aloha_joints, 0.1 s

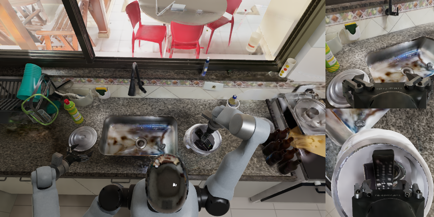R joints -100 -76 28 106 111 -25 -37, 407 -269 283, -4 11 -99, 73 -68 -10, 65. L joints 142 -54 -114 -122 -52 35 52, 301 461 373, 76 -30 -58, -38 -92 -3, 102. Camera -157 19 1479, 56 -1 -83, 1 -100 2
[2.478, -0.934, -1.995, -2.135, -0.904, 0.604, 0.910, 1.00, -1.750, -1.319, 0.494, 1.842, 1.940, -0.439, -0.641, 0.64]

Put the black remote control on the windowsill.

[2.478, -0.934, -1.995, -2.135, -0.904, 0.604, 0.910, 1.00, -1.764, -1.315, 0.498, 1.846, 1.945, -0.429, -0.624, 0.65]
